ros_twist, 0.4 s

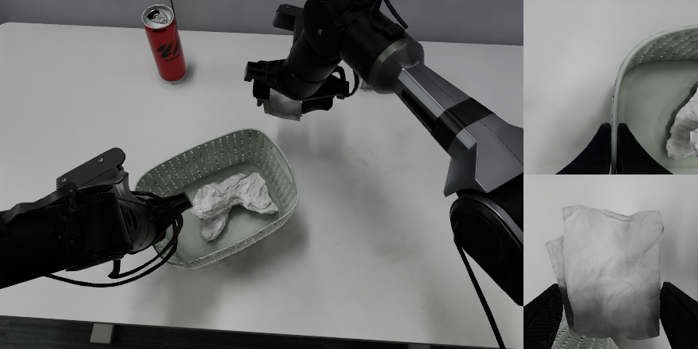R 420 -15 146, 21 25 -95, 4 -97 -24, 63. L 212 158 123, 34 5 -94, 51 -85 14, 3. Camera 24 -12 678, 45 3 -89, 8 -100 0

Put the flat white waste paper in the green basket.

right_twist: {linear: {x: -0.215, y: 0.108, z: 0.111}, angular: {x: 0.27, y: 0.28, z: -0.56}}
right_gripper: {position: 0.023}
left_twist: {linear: {x: 0.000, y: 0.000, z: 0.000}, angular: {x: 0.00, y: 0.00, z: 0.00}}
left_gripper: {position: 0.000}
